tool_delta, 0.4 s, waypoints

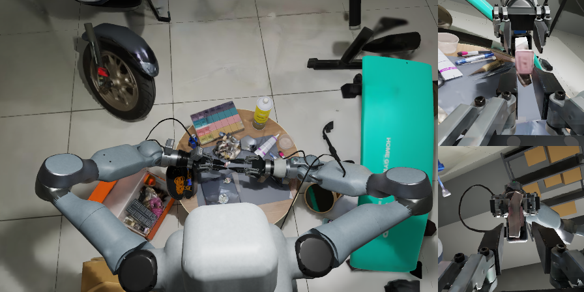R 43 1084 318, -100 2 7, -7 -30 -95, 30. L 18 1099 317, 98 18 -12, -6 -30 -95, 15. Camera 1258, 0 94 34, 100 0 0

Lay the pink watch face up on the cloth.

R500500494500499500501 L480505489512487492493
